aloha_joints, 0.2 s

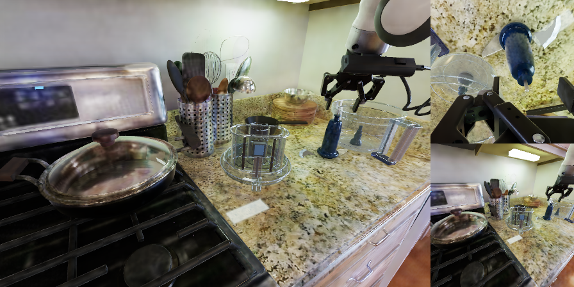R joints -13 1 4 -136 -15 151 47, 548 -103 166, 21 -16 -97, 70 72 3, 69. Camera 197 504 353, 79 -43 -45, -48 -88 0
[-0.232, 0.020, 0.071, -2.377, -0.269, 2.628, 0.815, 0.79]

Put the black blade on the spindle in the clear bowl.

[-0.223, 0.111, 0.060, -2.320, -0.373, 2.611, 1.000, 0.79]
